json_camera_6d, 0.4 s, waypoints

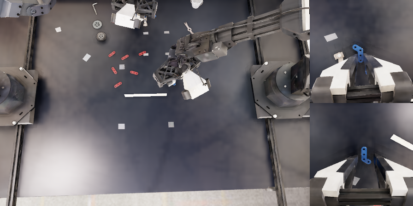R 61 -81 816, -6 28 96, -86 47 -20, 26. L -71 -310 872, -1 25 97, -98 -22 4, 8. Camera 785, 0 -25 -97
{"right": {"position": [0.061, -0.081, 0.816], "rotation": [0.509, 0.834, -0.212, -0.858, 0.474, -0.198], "gripper": 0.026}, "left": {"position": [-0.071, -0.310, 0.872], "rotation": [-0.222, 0.944, -0.244, -0.975, -0.218, 0.041], "gripper": 0.008}}

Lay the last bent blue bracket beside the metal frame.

{"right": {"position": [0.064, -0.078, 0.818], "rotation": [0.514, 0.830, -0.218, -0.856, 0.480, -0.191], "gripper": 0.027}, "left": {"position": [-0.073, -0.313, 0.873], "rotation": [-0.212, 0.947, -0.243, -0.977, -0.209, 0.037], "gripper": 0.002}}
